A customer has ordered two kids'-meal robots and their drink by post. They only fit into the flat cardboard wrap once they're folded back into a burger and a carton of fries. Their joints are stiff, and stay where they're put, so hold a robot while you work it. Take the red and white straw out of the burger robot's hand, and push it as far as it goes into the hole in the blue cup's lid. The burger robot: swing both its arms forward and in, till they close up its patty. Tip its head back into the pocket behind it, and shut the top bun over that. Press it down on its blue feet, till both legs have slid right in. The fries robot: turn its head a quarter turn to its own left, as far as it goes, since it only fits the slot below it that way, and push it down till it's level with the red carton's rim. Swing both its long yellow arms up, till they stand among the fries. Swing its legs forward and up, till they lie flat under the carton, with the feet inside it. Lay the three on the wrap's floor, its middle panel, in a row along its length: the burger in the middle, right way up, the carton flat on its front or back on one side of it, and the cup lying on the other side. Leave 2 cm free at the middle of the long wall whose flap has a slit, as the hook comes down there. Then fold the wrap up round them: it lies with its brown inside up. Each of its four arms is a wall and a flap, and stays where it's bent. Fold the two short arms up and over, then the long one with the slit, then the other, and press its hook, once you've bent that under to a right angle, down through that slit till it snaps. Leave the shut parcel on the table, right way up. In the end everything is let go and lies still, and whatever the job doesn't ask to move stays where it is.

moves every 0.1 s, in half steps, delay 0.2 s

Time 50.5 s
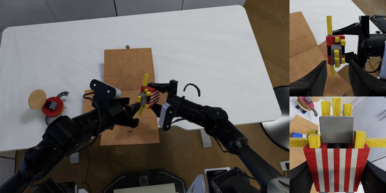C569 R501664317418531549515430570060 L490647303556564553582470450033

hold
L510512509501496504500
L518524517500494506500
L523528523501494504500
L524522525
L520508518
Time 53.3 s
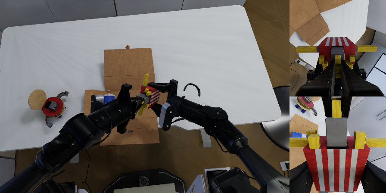C569 R501664317419531549515430570060 L495652306553565555514430570008

L520530524496496499492
L520532526498498499492
L522532527498500499492
L514522518
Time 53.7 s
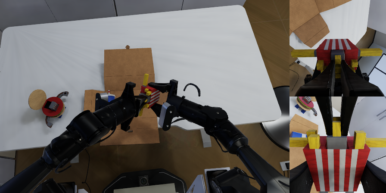C569 R501664317419531549515430570060 L498656310553565555515430570008

L506514510
R495496496 L502512507498498499514
R495496496 L502512507498498501505
R495496496 L500512506
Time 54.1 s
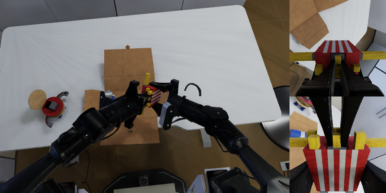C569 R502665318420532550515430570060 L500657311553565555515430569009

R495496496 L499514502
R493496494 L499512502
R495496495 L499510502
R495494495 L499508502
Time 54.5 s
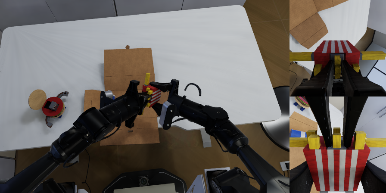C569 R502665318420533550516431570060 L500658312553565555513430570013

R495494495 L490496491
R495494495 L480484482
R495494495 L472474474
R497494497 L466466466
R503498503 L464458463
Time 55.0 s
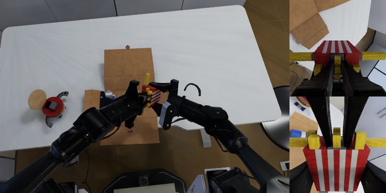C569 R501665317419532548515431570060 L499657311552566554514431571013

R509502511501506498490 L462452463
R512508516500504500490 L471460471
R510510517502498507490 L481468480
R505510514503490513490 L483468502500512485487
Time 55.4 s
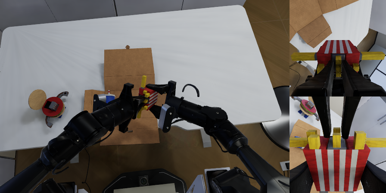C569 R499663316416530546514430570060 L495654307551567553515432572013

R503514513500486515490 L480466519498524477487
R505514512500486516490 L480464528498534470493
R504518509500486515490 L482462536499534466493
R505520505500490508490 L482458543500534463493
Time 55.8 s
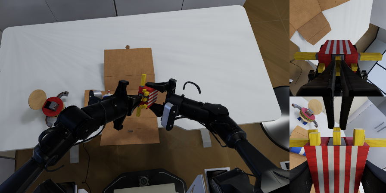C569 R498662317410519539515430570060 L493653309562564545517433572007

R504520501 L480452549502532461493
R502518499 L487454563508526465493
R502522494 L494456575509518467493
R501526490500496494490 L494458567511504476493
